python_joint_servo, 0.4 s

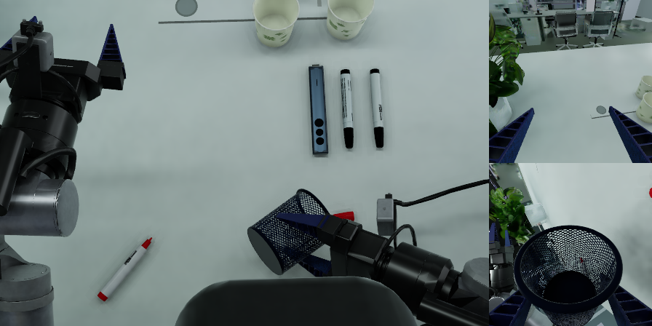R joints -5 -56 50 -104 17 -19 62, 265 -61 88, 47 81 -35, -44 -13 -89, 86. L joints -9 8 6 -115 18 43 99, 535 226 234, 95 -13 -27, -14 -99 0, 103. Camera 114 6 1129, 24 -1 -97, -3 -100 0
right.servo_j([-0.088, -0.983, 0.875, -1.814, 0.289, -0.340, 1.086])
right.gripper.move(0.086)
left.servo_j([-0.160, 0.139, 0.112, -2.008, 0.309, 0.745, 1.727])
left.gripper.move(0.103)

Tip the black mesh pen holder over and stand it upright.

right.servo_j([-0.194, -0.973, 0.898, -1.908, 0.598, -0.161, 0.783])
right.gripper.move(0.066)
